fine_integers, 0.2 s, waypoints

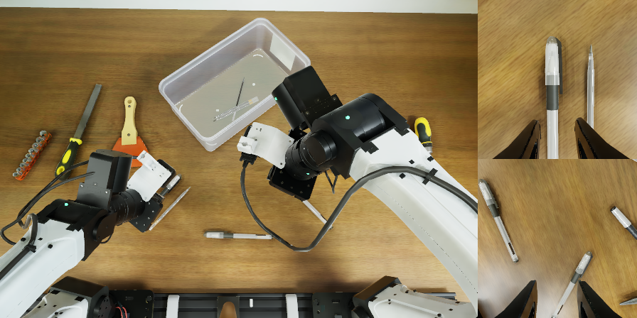R 228 -80 172, 6 25 -97, 93 -37 -3, 29. L 219 167 43, 38 -28 -88, -60 -80 -1, 26. Camera 39 -1 747, 36 -1 -93, 1 -100 1
22769,-8026,17168,-24509,-16513,-2901,2923,21938,16650,4270,27631,-9271,6890,2562

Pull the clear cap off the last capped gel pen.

24030,-6176,19863,-24387,-17173,-3228,3040,21925,16625,4259,27631,-9241,6886,2564
